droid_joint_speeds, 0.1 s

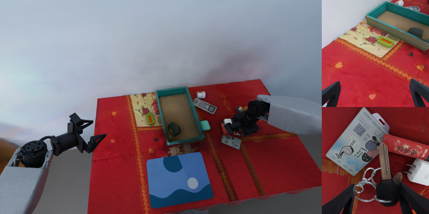R joints -48 -69 84 101 10 -21 60, 448 -367 51, -2 0 -100, 98 22 -2, 55. L joints -19 39 7 -113 17 25 47, 478 278 188, 55 -67 -50, -77 -63 1, 89. Torso joints -249. Base. Head -8 56. Camera 171 53 775, 54 -7 -84, -13 -99 -1

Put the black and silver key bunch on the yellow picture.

[-0.23, 0.25, -0.04, 0.07, 0.11, -0.21, 0.36, 0.55, 0.00, 0.00, 0.00, 0.00, 0.00, 0.00, 0.00, 0.01, 0.000, 0.000, 0.000, 0.00, 0.00, 0.00]
